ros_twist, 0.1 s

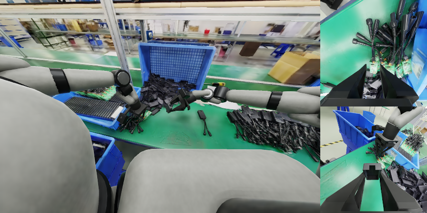R 397 6 129, -21 87 -45, 86 38 33, 35. L 393 179 63, 8 -10 -99, 57 82 -3, 34. Base. Camera 62 61 482, 70 0 -72, 1 -100 0

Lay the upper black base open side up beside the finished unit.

right_twist: {linear: {x: 0.032, y: -0.044, z: -0.004}, angular: {x: -0.25, y: -0.29, z: 0.11}}
right_gripper: {position: 0.000}
left_twist: {linear: {x: 0.007, y: 0.003, z: -0.001}, angular: {x: 0.00, y: 0.00, z: 0.00}}
left_gripper: {position: 0.034}
cmd_vel: {linear: {x: 0.000, y: 0.000}, angular: {z: 0.00}}
